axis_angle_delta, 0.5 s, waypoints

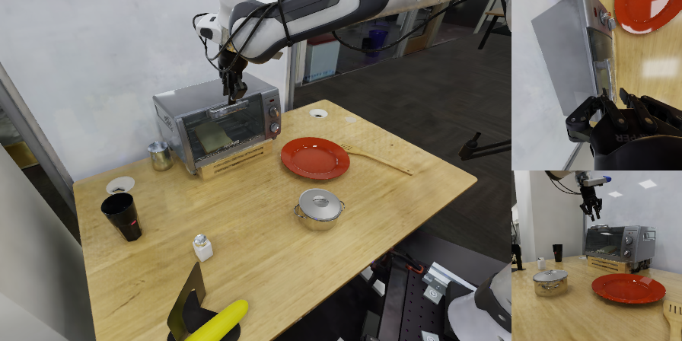R 745 -131 295, 30 -18 -94, -80 49 -35, 36. Camera 324 431 615, 39 -65 -65, -86 -51 0

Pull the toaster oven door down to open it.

position: 1.6 0.1 -4.2; rotation: 0.20 0.78 -0.59 1.1; gripper: 3.6
